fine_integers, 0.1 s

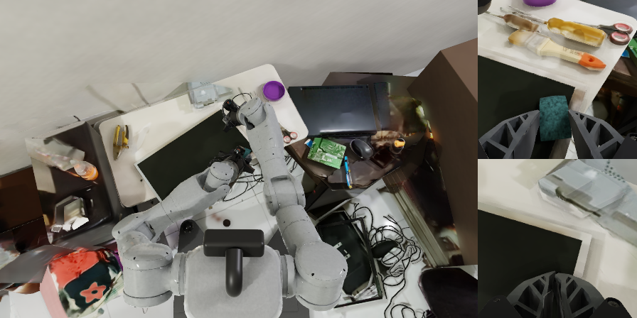R 616 45 29, 34 49 -80, 82 -57 1, 4. L 462 -31 30, 63 -36 -68, -50 -87 0, 26. Camera -19 -9 1272, 35 0 -94, 1 -100 0
61598,4473,2891,-24248,-12714,-8057,350,46188,-3140,2955,26176,-6976,11353,2577

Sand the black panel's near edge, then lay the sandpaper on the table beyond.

61054,4123,1808,-24413,-12680,-7746,296,45999,-3236,3351,26210,-7027,11242,1550
